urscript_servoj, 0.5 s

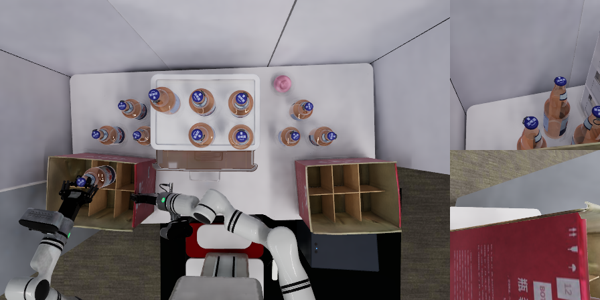R joints 83 114 -141 -49 107 32 -132, 309 262 255, 1 76 -64, 5 64 76, 23. L joints -2 -92 47 119 -61 -93 12, 371 397 357, 71 -10 -69, -14 -99 0, 27. Camera 483 -62 1400, -2 3 -100, -2 -100 -3
servoj([1.4538, 1.9982, -2.4623, -0.8565, 1.8742, 0.5516, -2.2981]) # right
rq_move(162) # right
servoj([-0.0435, -1.6016, 0.8230, 2.0708, -1.0733, -1.6304, 0.2156]) # left
rq_move(145) # left

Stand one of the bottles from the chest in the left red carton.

rq_move(255) # right
servoj([-0.0025, -1.6934, 0.8703, 2.0454, -1.0195, -1.5555, 0.3059]) # left
rq_move(255) # left
